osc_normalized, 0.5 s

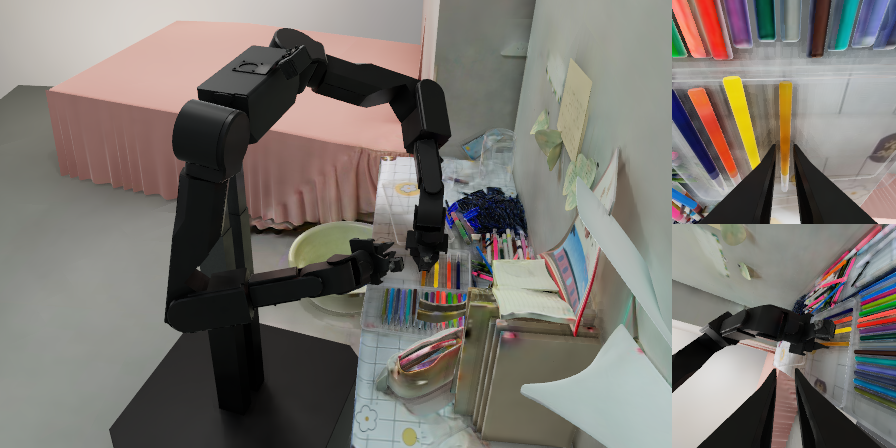R 431 -12 166, 40 91 -13, 31 -27 -91, 19. L 488 138 16, -1 6 -100, -98 -17 0, 18. Base. Camera 717 -1203 1067, -27 78 -56, 94 33 0

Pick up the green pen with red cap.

[0.000, 0.000, 0.000, 0.000, 0.000, 0.000, 0.62, 0.043, -0.002, 0.180, 0.016, 0.014, -0.002, 0.63, 0.000, 0.000, 0.000]
